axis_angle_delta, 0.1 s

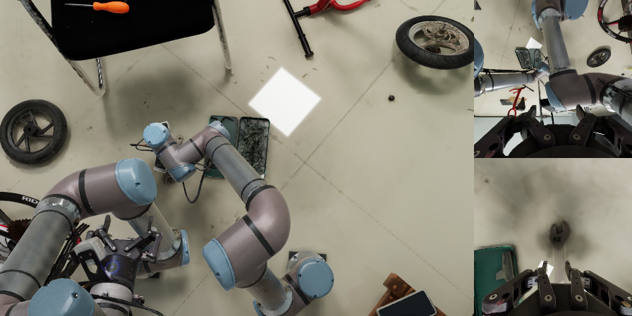R 387 215 45, 0 0 -100, 17 98 0, 43. L 130 166 623, 80 10 -59, -5 99 11, 87. Camera 113 -105 1439, 20 6 -98, 8 -100 -4

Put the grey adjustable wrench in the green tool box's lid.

right position: -1.9 1.3 -0.4; rotation: -0.01 0.00 1.00 3.2; gripper: 4.3
left position: 0.0 0.0 0.0; gripper: 8.8
